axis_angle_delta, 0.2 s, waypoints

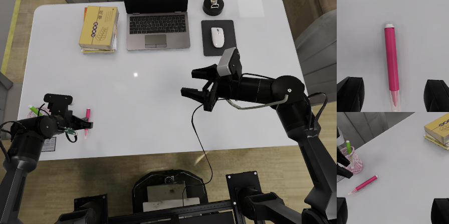R 354 -82 297, 35 86 -36, 80 -48 -36, 60. L 326 310 113, 33 1 -94, -20 -98 -8, 45. Camera 160 -1 748, 26 -3 -97, -8 -100 1

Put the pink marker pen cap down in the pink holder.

right position: 0.0 0.0 0.0; rotation: -0.03 0.99 0.17 0.1; gripper: 6.0
left position: -0.4 0.6 -0.8; rotation: 0.74 0.54 -0.39 3.2; gripper: 4.6
